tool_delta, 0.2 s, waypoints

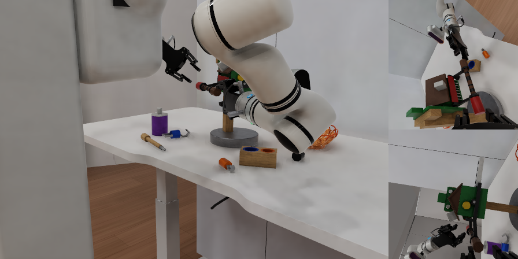R 68 122 836, -30 -1 95, 19 98 7, 36. L -9 82 1011, 72 56 -41, -62 79 -1, 35. Camera 282, 0 24 97, 100 0 0

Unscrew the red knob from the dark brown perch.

R500500500500500500499 L500503501503499495501
